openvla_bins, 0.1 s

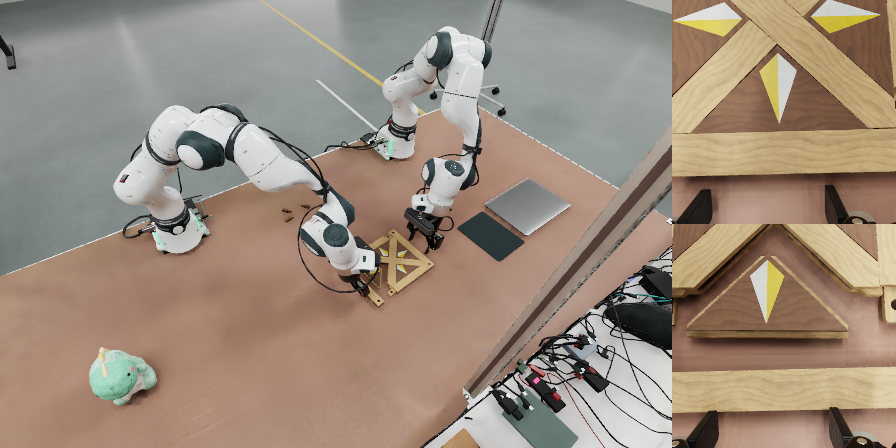R 66 215 1270, 19 52 83, 63 58 -51, 80. L 314 84 1396, -20 76 62, -61 -59 52, 80. Camera 1104, 1 -67 -75

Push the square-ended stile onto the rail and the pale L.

128 128 128 128 128 128 228 126 128 128 128 128 128 227
